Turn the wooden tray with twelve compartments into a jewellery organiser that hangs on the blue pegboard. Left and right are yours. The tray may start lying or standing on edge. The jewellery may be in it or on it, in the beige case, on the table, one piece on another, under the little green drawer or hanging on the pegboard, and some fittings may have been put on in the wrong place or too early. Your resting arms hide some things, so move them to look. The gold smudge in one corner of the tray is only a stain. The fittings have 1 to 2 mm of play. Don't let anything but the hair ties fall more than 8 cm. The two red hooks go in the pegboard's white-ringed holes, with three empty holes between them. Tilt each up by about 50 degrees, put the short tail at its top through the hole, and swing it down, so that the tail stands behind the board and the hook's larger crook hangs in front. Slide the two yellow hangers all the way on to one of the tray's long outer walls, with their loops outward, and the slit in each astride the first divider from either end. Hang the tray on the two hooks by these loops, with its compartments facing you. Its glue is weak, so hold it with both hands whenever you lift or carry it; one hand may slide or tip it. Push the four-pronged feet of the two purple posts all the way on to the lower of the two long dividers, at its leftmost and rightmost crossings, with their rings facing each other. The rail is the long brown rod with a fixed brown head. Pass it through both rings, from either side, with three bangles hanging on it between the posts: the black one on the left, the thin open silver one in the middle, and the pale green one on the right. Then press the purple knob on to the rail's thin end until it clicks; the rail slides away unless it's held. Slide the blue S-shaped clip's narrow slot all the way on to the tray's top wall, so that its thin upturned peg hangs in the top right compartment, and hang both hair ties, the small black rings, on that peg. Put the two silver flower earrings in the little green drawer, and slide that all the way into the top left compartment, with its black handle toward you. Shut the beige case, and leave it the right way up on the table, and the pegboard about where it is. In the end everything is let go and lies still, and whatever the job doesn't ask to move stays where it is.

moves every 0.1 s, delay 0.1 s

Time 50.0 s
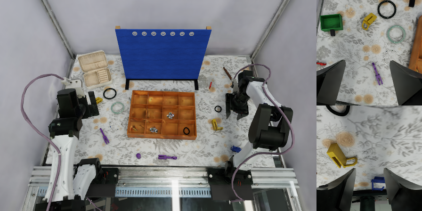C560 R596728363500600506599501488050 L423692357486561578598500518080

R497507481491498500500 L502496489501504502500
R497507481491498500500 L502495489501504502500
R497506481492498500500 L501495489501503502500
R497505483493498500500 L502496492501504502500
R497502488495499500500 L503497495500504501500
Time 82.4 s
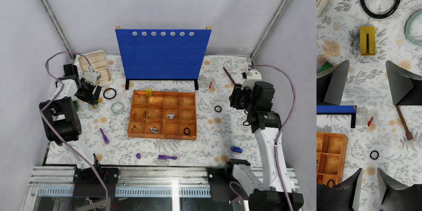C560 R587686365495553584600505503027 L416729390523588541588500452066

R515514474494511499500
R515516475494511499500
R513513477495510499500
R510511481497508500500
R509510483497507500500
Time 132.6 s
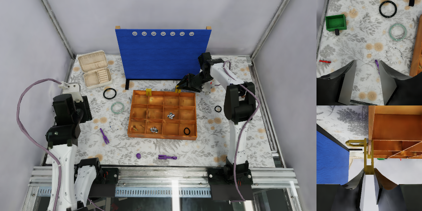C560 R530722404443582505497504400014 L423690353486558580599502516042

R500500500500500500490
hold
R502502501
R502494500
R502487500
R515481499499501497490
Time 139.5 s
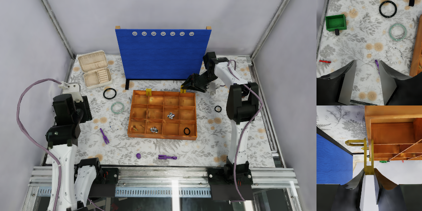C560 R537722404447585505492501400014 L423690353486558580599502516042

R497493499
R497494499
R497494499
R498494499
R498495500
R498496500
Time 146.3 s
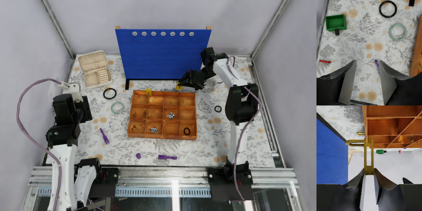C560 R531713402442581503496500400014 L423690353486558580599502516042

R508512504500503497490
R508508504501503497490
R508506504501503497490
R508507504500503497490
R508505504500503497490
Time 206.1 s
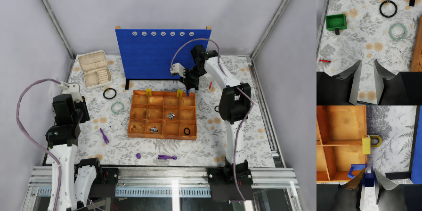C560 R541723404453588505505497600014 L423690353485559580599502517023

R502518496
R501518496
R501519496
R501519495
R500500500500500500490
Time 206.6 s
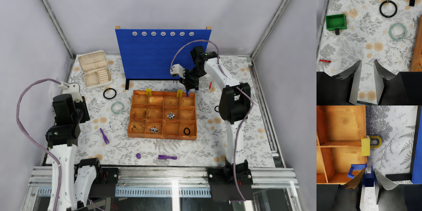C560 R541725404453588505505497600014 L423690353485559580599502517023

hold
hold
hold
R500503498
R500503498
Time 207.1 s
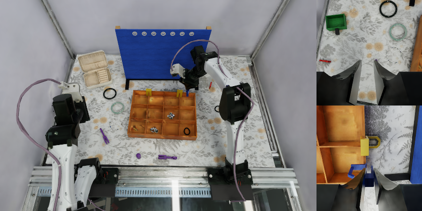C560 R540724405452588506505496600014 L423690353485559580599502517023

R500497498
R501490498
R501482495498499501490
R502478491497498502490
R502481487495498502490
R502483485494497502490
R501489487494498503490
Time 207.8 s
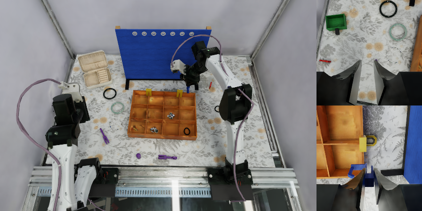C560 R541716405452587507504494600014 L423690353485559580599502517023

R500496489494498503490
R499508490494499503490
R499514491495499502490
R498517493496499502490
R498518494496499503490
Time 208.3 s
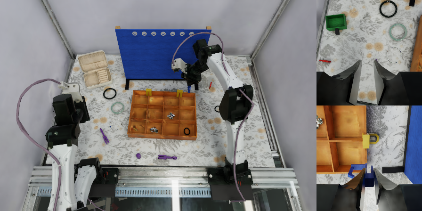C560 R541715403452588504503497600014 L423690353485559580599502517023

R497515496498499503490
R497513498499499503490
R497513498499499503490
R497510498499499503490
R497506498499499503490
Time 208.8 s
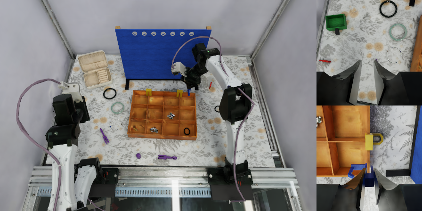C560 R541720403453588503503498600014 L423690353485559580599502517023

R497505497499499503490
R497504496499499503490
R497504496498499503490
R497503495498499503490
R497502496498499503490
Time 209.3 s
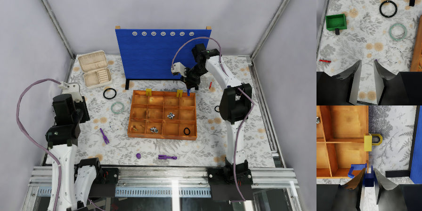C560 R541720404452588504503497600014 L423690353485559580599502517023

R498502496498499503490
R498502496498499503490
R497502496498499503490
R497502496498499503490
R497502496498499503490
R497502496498499503490
R497502496498499503490
R498502496498499503490
R499503496
R500503496
R500503497
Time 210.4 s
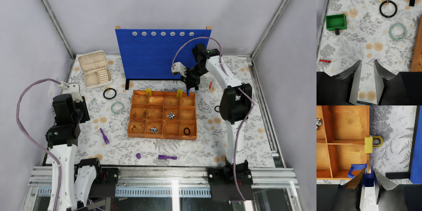C560 R541720403450587503502498600014 L423690353485559580599502517023

R500502497
R500502498
R500502498
R500502498
R500502498
R500502498
R501502498
R501502498
R501501498
R500501499
hold
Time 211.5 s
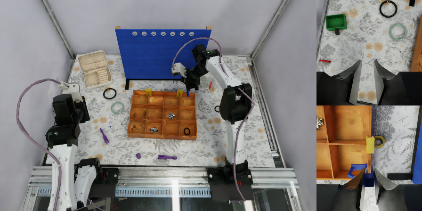C560 R541721402450587502502499600014 L423690353485559580599502517023

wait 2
R501502500500501499490
R501505500500502498490
R501506501500502497490
R501506502500502497490
R501503503501503497490
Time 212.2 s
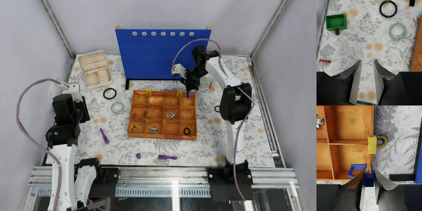C560 R541723402450587501502500600014 L423690353485559580599502517023

R502503503501503497490
R502503502500503497490
R503501502500502497490
R503501502501502497490
R502500502501502497490
R502500502501502497490
R503500502501502497490
R503500502501502497490
R503500502501502497490
R503500502500502497490
R503500501500502497490
R503500501500502497490
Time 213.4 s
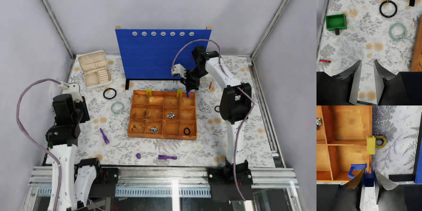C560 R541723402450587502503500600014 L423690353485559580599502517023

R502500501500502497490
R502500501500502497490
R502500501500502497490
R502500501501502497490
hold
hold
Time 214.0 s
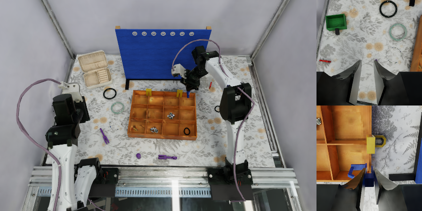C560 R541724402451587502504500600014 L423690353485559580599502517023

hold
R501498501
R500498501
R499498500
R498497500
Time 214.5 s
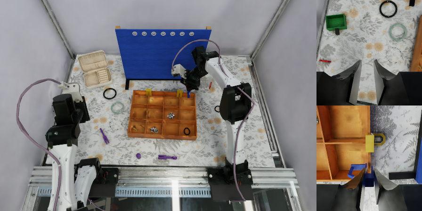C560 R542724403453588503506500600014 L423690353485559580599502517023

R498497500
R498497500
R498497500
R497498499
R496500499500499501490
R496500499
R497499499
R498499500
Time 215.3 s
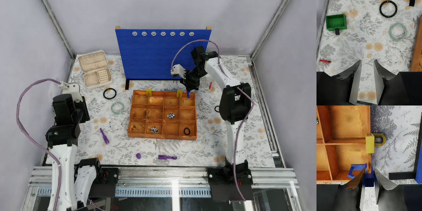C560 R541724403453588503505500600014 L423690353485559580599502517023

R498499499
R498499500
R498499500
R498499500
R498500500
R498500500
R498499500
R498499500
R498499500
R498499500
R498500500
R498499500
R498499500
R498499500
R498499500
R498499500
R498500500
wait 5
R498502500
R499505500
R499507500
R499510500
R500514499
R500515498
R500515498
R500515499
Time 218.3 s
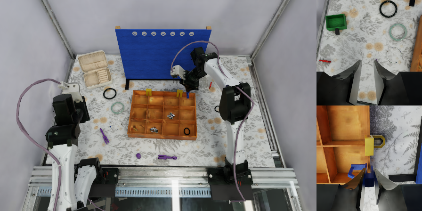C560 R541726403452588503505499600014 L423690353485559580599502517023

R500515498
R500515498
R500516498
R500515499
R500516498
